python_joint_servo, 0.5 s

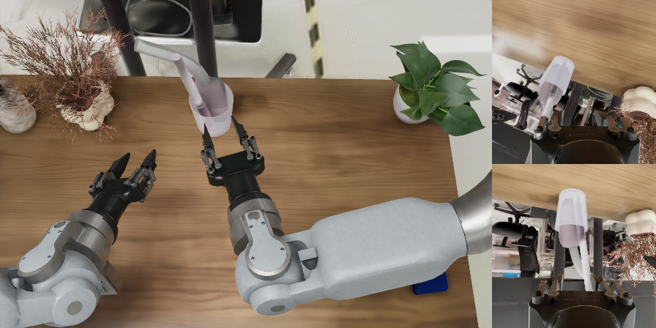R joints 1 70 -80 116 -106 -10 -81, 493 78 221, 91 29 -28, -31 95 -1, 45. L joints 155 14 -67 -133 84 33 41, 452 217 178, 85 -19 -48, 1 94 -35, 51. Camera 93 27 996, 39 1 -92, 2 -100 0
right.servo_j([0.012, 1.226, -1.400, 2.021, -1.856, -0.180, -1.413])
right.gripper.move(0.045)
left.servo_j([2.700, 0.246, -1.178, -2.326, 1.471, 0.580, 0.714])
left.gripper.move(0.051)

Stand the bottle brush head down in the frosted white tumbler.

right.servo_j([-0.039, 1.204, -1.365, 2.044, -1.888, -0.142, -1.418])
left.gripper.move(0.052)
